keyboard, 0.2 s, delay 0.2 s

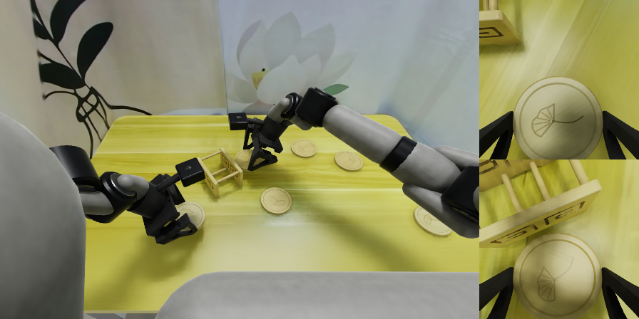R 25 456 449, -50 86 -8, -14 1 99, 76. L -116 440 261, 45 87 22, 46 -1 -89, 76. Base. Camera 499, 0 72 69, 100 0 0

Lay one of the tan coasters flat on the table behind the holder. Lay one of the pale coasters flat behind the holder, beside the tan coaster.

R> a3 w17 e3 x13 L> a1 r25 w7 i1 x14
